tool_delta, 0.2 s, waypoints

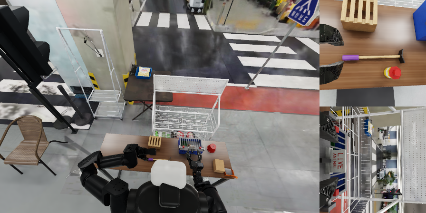R 337 1146 465, 4 9 99, 100 1 -4, 73. L -64 1156 404, 27 94 19, -4 21 -98, 34. Camera 1303, 3 77 64, 100 -3 0

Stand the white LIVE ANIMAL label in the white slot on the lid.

R510502472500500500501 L500500500500500500501
